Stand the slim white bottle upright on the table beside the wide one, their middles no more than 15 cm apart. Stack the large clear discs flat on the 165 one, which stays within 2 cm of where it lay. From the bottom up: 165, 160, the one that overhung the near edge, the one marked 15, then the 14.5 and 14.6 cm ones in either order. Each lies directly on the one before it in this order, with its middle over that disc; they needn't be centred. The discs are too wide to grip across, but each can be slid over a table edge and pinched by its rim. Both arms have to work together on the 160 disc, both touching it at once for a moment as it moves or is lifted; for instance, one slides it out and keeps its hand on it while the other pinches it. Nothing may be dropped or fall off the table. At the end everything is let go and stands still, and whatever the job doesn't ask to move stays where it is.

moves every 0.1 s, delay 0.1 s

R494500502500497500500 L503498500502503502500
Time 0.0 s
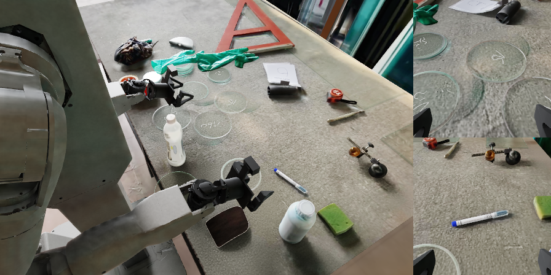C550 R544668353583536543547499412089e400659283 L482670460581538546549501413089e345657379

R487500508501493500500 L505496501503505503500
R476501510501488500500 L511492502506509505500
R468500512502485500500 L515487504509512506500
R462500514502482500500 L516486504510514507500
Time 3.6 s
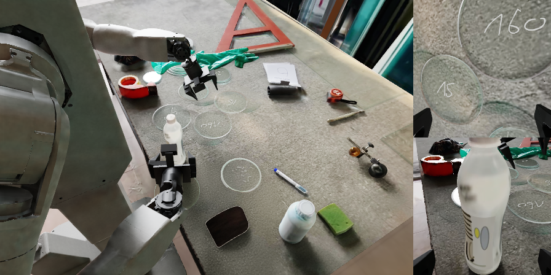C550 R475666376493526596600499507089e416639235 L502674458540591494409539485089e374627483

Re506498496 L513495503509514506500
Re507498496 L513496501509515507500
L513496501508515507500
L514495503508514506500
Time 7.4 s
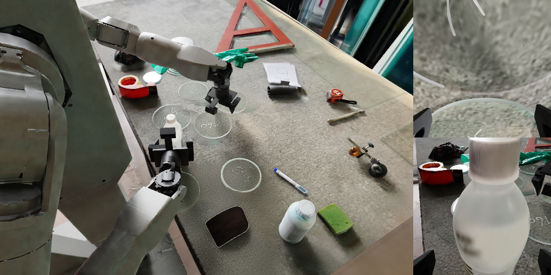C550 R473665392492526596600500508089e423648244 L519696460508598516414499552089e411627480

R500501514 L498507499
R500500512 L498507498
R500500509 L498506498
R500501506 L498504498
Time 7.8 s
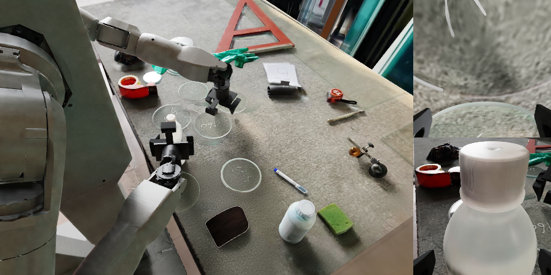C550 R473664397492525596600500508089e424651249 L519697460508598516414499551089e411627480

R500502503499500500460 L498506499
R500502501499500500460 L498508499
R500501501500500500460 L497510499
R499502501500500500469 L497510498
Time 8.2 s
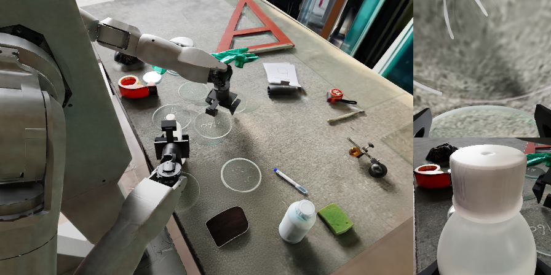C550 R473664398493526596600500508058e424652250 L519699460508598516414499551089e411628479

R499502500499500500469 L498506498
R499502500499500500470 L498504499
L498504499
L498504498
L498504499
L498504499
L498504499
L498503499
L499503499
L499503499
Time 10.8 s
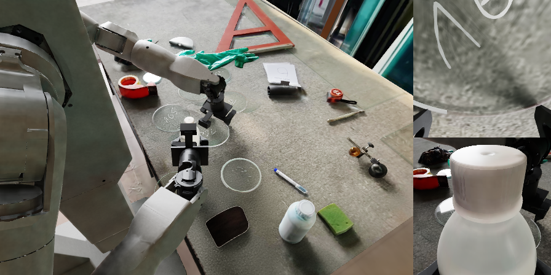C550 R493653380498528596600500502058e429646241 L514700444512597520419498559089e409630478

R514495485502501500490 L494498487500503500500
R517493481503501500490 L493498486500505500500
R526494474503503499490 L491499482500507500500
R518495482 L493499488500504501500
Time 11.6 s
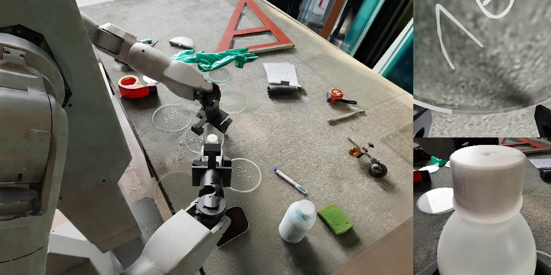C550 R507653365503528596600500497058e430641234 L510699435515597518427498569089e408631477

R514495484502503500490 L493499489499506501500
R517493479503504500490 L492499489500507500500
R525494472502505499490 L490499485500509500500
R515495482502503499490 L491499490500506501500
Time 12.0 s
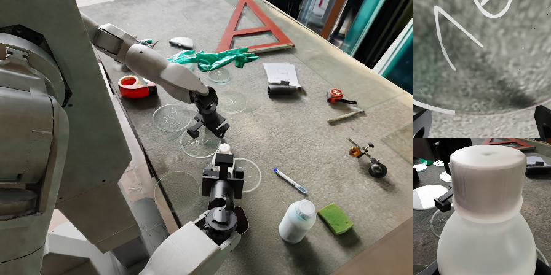C550 R515653356508528596600500491058e429638231 L508700429517597516435499576089e408632477

R513495484502503500490 L491499492500506501500
R517493479503505500490 L490498491500508500500
R524493472502507499490e489500502 L487499487500509500500
R517494481502505498490e491502504 L490499492500506501500
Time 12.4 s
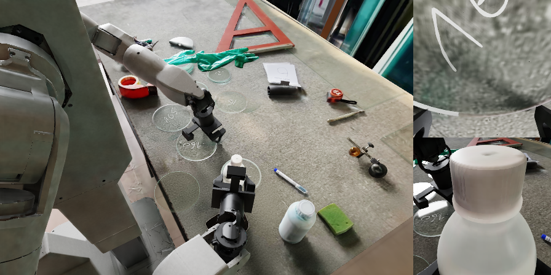C550 R524653345516528594599499483058e427637230 L505700424518597514444499583089e407631478

R514496483503504499490 L489499493500506501500
R516495479503504500490 L487499491500507501500
R523493472502507499490 L483499488500508501500
R517493482502505498490 L488499493500505501500
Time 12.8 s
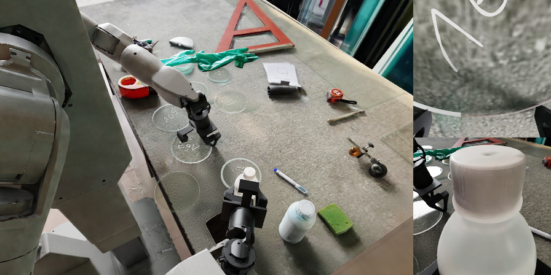C550 R531653336523528593597500476058e424637231 L501700420519597512452498588089e405631478

R515494483502504499490e495505506 L487499493500505501500
R518493479503505499490e494507508 L484499493500505501500
R525493472502508499490 L479499491499507501500
R519492483502505498490 L485500495499504501500
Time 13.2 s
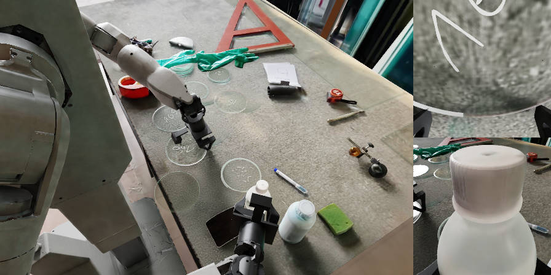C550 R536654329528529592596501471058e423638232 L497700416519598510458499591089e404631479

R517493483502504499490 L485499497500503501500
R521490479503505498490 L482499496500503502500
R526491472502507498490e501507507 L476499493500505502500
R518491482502505498490e500508508 L483500496500503501500
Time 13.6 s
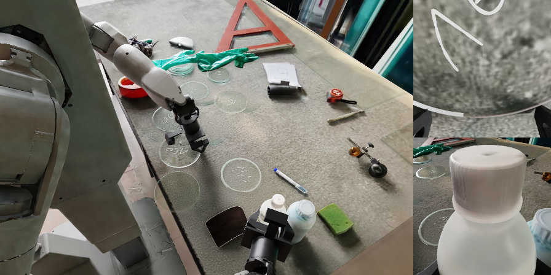C550 R546654318537529588592500462058e423638233 L490700413518598508464499593089e400630480

R517493484502505498490 L483500498500502501500
R518493481502505498490 L480499498
R524492474502506498490 L474499496500502502500
R519490480502504498490 L481499498
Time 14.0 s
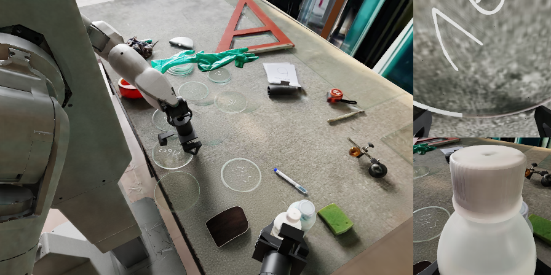C550 R551654311542529586590500456058e423640234 L485700411518598507467499594089e397630481

R517496483502504498490 L481499498
R520499480502505498490e506506505 L477499498
R522499478502505498490 L474500497501501501500
R516506486502504497490 L473500498
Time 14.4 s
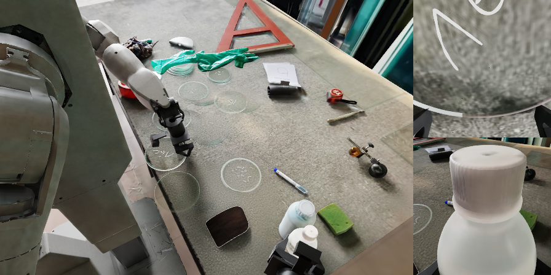C550 R560657301549529582586501448058e425641235 L477700409518598506469499595089e392629482

R507515496502501497490 L474499498
R501514503502500498490 L488494502
R500510503 L503489506
R502502501502500497490 L508475507
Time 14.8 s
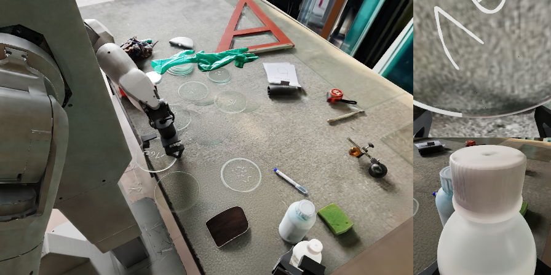C550 R561664299551528581585501447058e426643237 L470700408515599506469499595089e389628483

R502502501 L508462506
R502499501 L505471503
R501501501 L502479503
R500502501 L500480505
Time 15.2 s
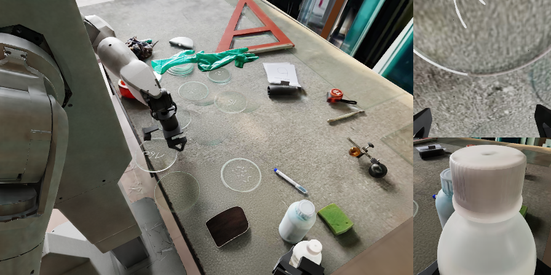C550 R561664299551526582585500448058e426643237 L474689409517598507468499595089e391626484

R500502501501500499533 L499484503
R500501501500500500533 L501490503
R500501501500500500528 L501496504
R501496500501500499508 L500497504
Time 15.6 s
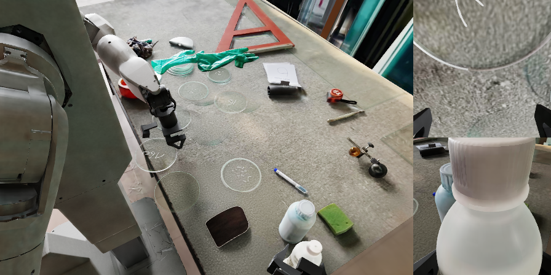C550 R561666300550527582585500448085e426644238 L473686408516599506469499595089e391625485

R502496500 L500497503
R501496501 L500498501
R501497501
R499488498
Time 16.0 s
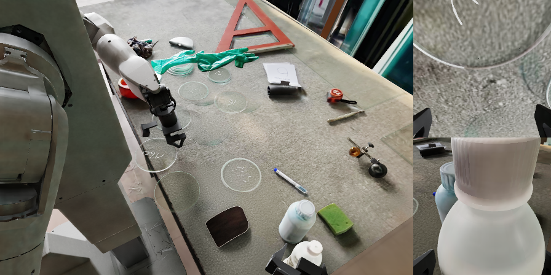C550 R561666300550527582585500448089e426643238 L473686409516598507468498595089e391625485

R498478496
R496468493
R494467492
R493468494
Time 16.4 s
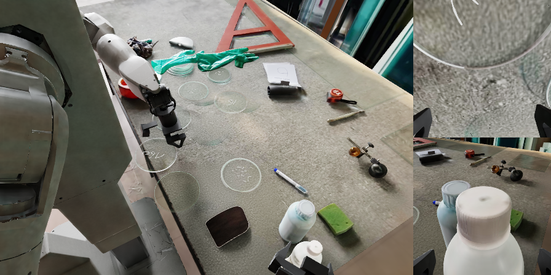C550 R561655297552526581584500446089e425642236 L473686409516598507468498595089e391625485

R493470495
R493473496
R495478496
R495483497
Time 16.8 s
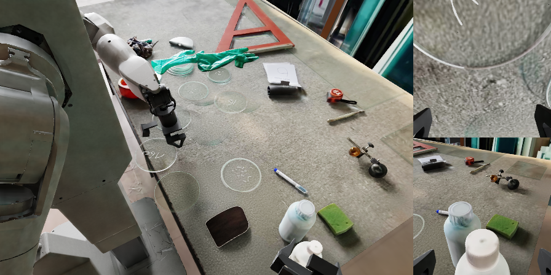C550 R559643295552526581584499446089e424639233 L473686409516598507468498595089e391624486

R496487498e499502503 Le504495503
R496489498e499504505 Le504494504
R498491498 L502499501
R498492499
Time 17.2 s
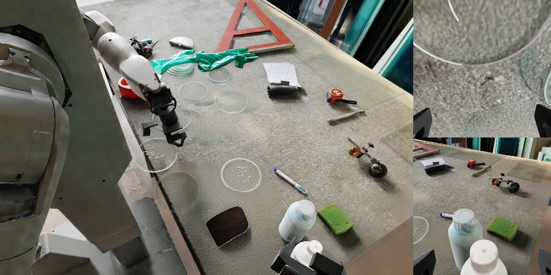C550 R558639294551526582585500447089e424639233 L473685410516598508469497595089e392623486

R498493499 L499501498
R498493499 L499501499
R498493499 L500501499
R498494499e500504504
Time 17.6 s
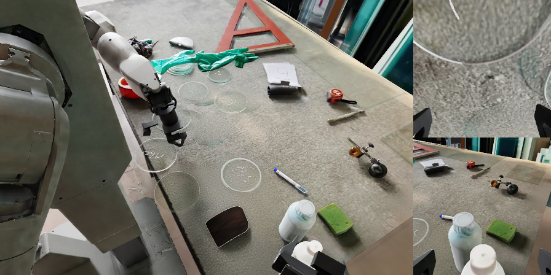C550 R558636293552526582585499447089e424639233 L473685410516598508468498595089e392623486

R498497500e500504505
Le503496503
Le503496503
L501499501
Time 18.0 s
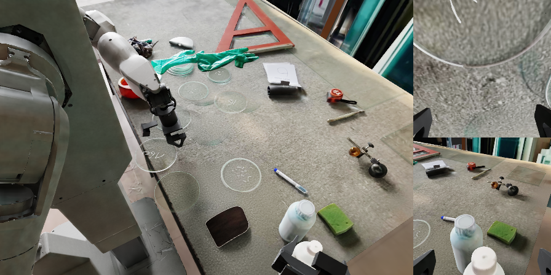C550 R558635293551526582585500447089e424640234 L473686409516598507469498595089e393623487

hold
hold
R495500510498496500494 L497500500498499499500
R491500519496493500494 L493500499496498497500
R487500529494490500483 L488500500494496496494
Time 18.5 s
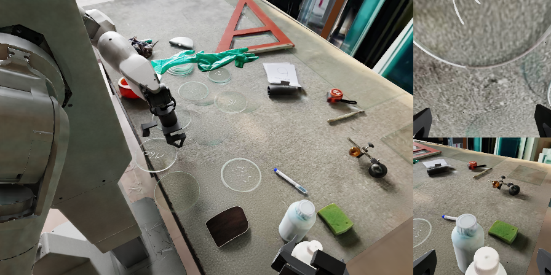C550 R556635296548528583587499450083e425639233 L472685409518598504468502595089e390622487

R486499533493489500487 L484501500493495495494
R486500531494489500494 L485501501493495495500
R484502530494489500488e512496494 L484501501493494495495
R483504530493490500488e512496495 L484500500492494494495
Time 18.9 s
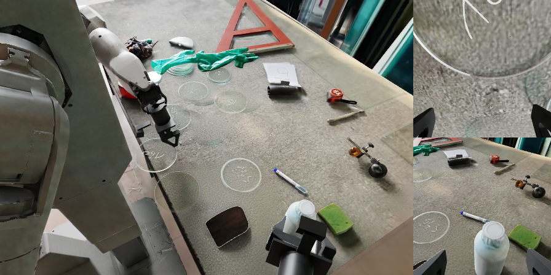C550 R551635307537534586593496462067e429637230 L468686408524597496462513592083e382619489

R482504532494490500493 L481500500492494494500
R488501522496493500500 L485501502495496497500
R487503519496493500493 L486501502495496496495
R482507522496493499493 L487499499493495494495
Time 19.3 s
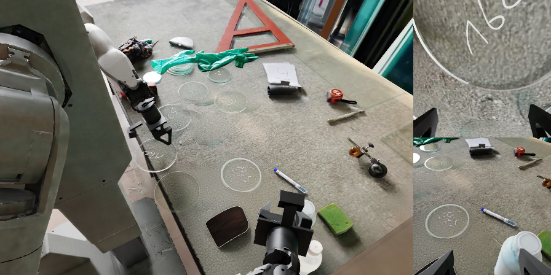C550 R545637318526541588596494474055e432635228 L463686408532594489457525587078e371614491

R476511528495492500500 L482500497491495494500
R483507520497494500500 L485502502495496497500
R484508516497495500495 L485502502495496497494
R481511518496495499495e499501501 L485500498493495495494
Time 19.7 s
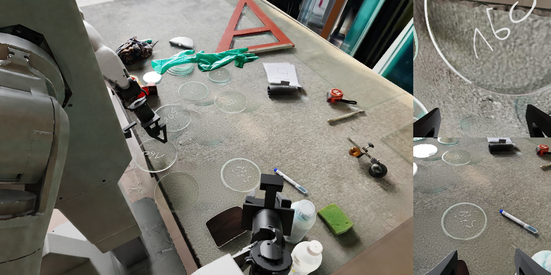C550 R537640328517545588598493484048e434634226 L459685408541589482454537581073e362608492

R475516523496494500500e498501501 L482500496491494494500
R480510517498495501500 L483503502495496497500
R483509514498496500500 L485502501495496497495
R481512517497495499500 L487499499493495494495
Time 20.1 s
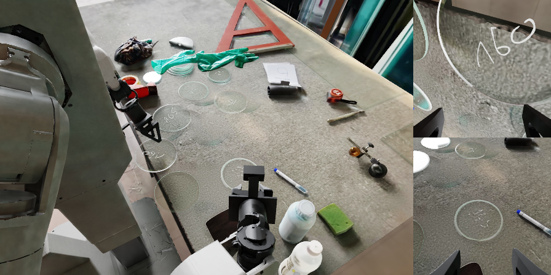C550 R529645335511549586599492492044e434634226 L454685407550583476452550572066e353603492

R474516523496494500500 L483500497492495494500
R481510516497495501500 L484503501495496497500
R484508515497496500491 L485502501495496497494
R481511518497495499491e505502502 L486500499493495494494
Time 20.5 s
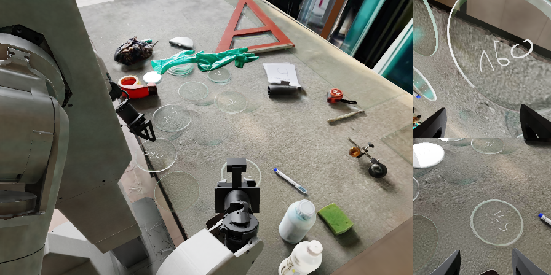C550 R520650342505553585600492499040e435633226 L450684405558576471452561564061e347598492

R475515523497493500500e506503503 L483501499492494494500
R483508516498496500500 L483505501495496498500
R485507515497496499500 L485504501495496498495
R481511518497495499500 L486501500492495495495
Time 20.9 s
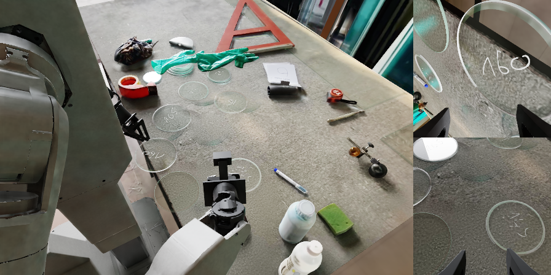C550 R512656349499556583600493506035e437634227 L445684404565569468454569555057e343594491

R476514524497493500500 L482502500491494494500
R485508516498496500500 L484506502495496498500
R488507515498496499492 L485505500495496498494
R484510518497495499492 L486500499493495495494
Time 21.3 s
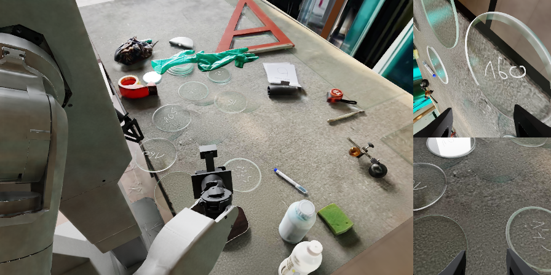C550 R504661357493560580599493513032e441636228 L440683404572559465456579543051e340591491

R475514524496494500495 L483501500492494494500
R486508515497496499500 L484505501495496498500
R488506515498496499500 L485505500495496498495
R484510518497495499500 L486501499492495495495
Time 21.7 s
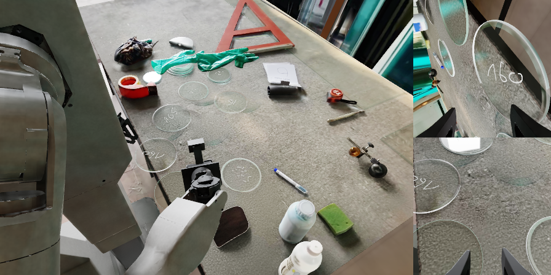C550 R495665364487563577598495521027e444638230 L436683403578551464460585534046e338590490

R476514524497494500500 L483502499491494494500
R486508516498496499500 L485505500495496497500
R488507516498496499491 L487504499496497498495
R484511519497495499491 L489501499494496496495
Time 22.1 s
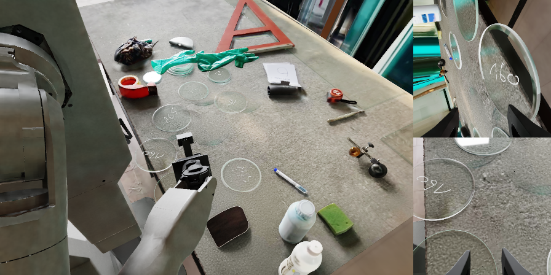C550 R487669371482566573596495528025e448641234 L431683403584542465465591523041e336589489

R476514524497494500495 L487502499493495495500
R486508518499497500500 L489504498495497498500
R488508517498497500500 L492503496497498499500e494504495
R484512519497495499500 L495500497497498498500e494504495
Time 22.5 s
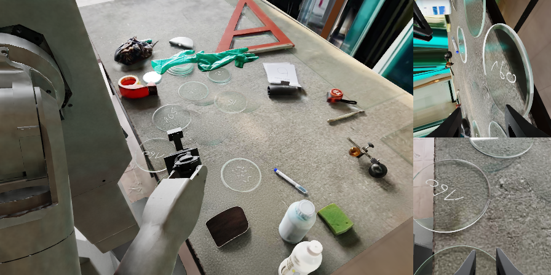C550 R479675379478569569594496534017e451646241 L427683404588535467468594515038e335590488

R477513524497493500500 L493501497496498498500
R486507519499496500500 L491504495497499500500
R490506516499497500493 L494503496
R490508513498497499493 L499500498
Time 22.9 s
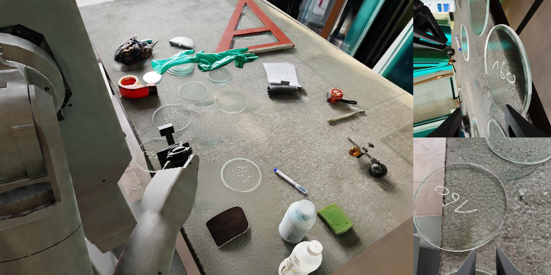C550 R471679386473571565591497541015e453650248 L426683404589531468471595511038e334591487

R488508513498497500500
R490505512499498500500
R493504510499498500500
R495504506
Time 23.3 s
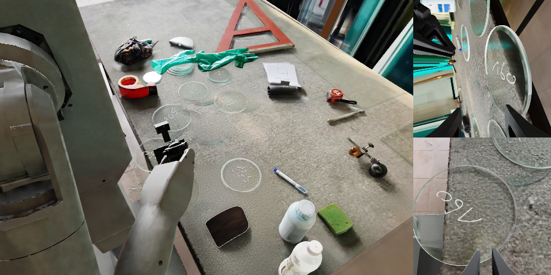C550 R466682390471573562590499545010e454653252 L426682404589531468471595511038e333591487

R497503505e495505508
R496503505499499500500e494506508
R494503506
R495503506499499501500
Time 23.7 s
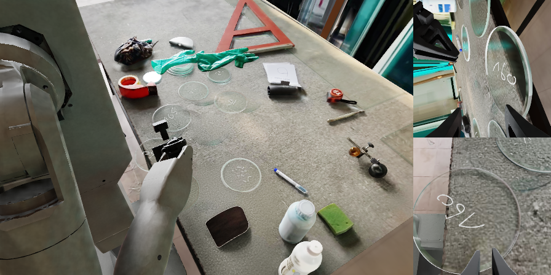C550 R465683392470574560589499546010e454654255 L426682403589531468471595511038e334591487

R494504504
R497502504
R500501502
hold
